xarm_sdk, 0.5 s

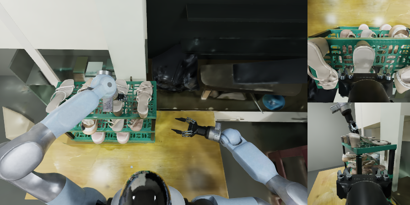R 425 -135 412, 32 93 -16, 94 -33 -7, 69. L 524 178 494, 34 0 -94, -1 100 0, 73. Camera 22 -17 1361, 49 0 -87, 1 -100 1
right.set_servo_cartesian([425.4, -134.9, 412.0, -157.1, -79.8, 48.1])
right.set_gripper_position(566)
left.set_servo_cartesian([524.3, 178.1, 494.5, 179.9, 19.8, -179.7])
left.set_gripper_position(603)

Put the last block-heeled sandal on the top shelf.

right.set_servo_cartesian([358.1, -234.2, 317.9, -166.6, -67.2, 30.4])
right.set_gripper_position(575)
left.set_servo_cartesian([462.5, 220.0, 565.5, 183.3, 28.8, -165.4])
left.set_gripper_position(609)
